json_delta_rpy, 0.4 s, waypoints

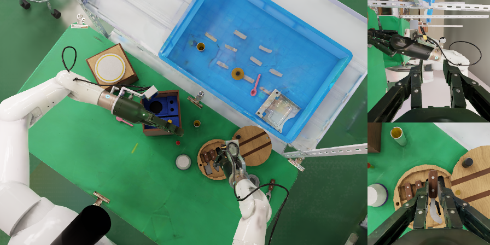R 517 -198 106, 31 38 -87, 69 -72 -7, 15. L 453 -32 329, 23 -97 -1, 0 -1 100, 34. Camera 329 -141 1539, 13 10 -99, 60 -80 0

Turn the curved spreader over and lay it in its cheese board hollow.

{"right": {"position": {"x": 11.4, "y": -11.7, "z": -34.9}, "rotation": {"roll": -11.4, "pitch": -2.9, "yaw": 9.3}, "grip": 0.00}, "left": {"position": {"x": 0.0, "y": 0.0, "z": -0.1}, "grip": 0.37}}
